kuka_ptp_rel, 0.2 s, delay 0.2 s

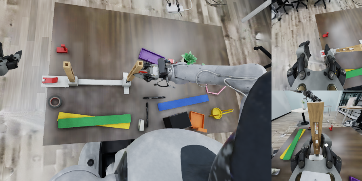R joints -168 71 114 -78 -17 -22 -68, 404 14 202, 0 100 1, 100 0 0, 28. L joints -33 20 35 -108 12 -10 -24, 434 490 270, 82 -16 -56, -19 -98 0, 47. Camera 141 208 875, 24 -26 -94, -6 -96 26

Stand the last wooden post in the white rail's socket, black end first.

R: PTP_REL {A1 -1.07, A2 0.18, A3 -0.10, A4 0.96, A5 -0.02, A6 0.77, A7 0.07}
R: GRIP(0.0)
L: GRIP(46.9)
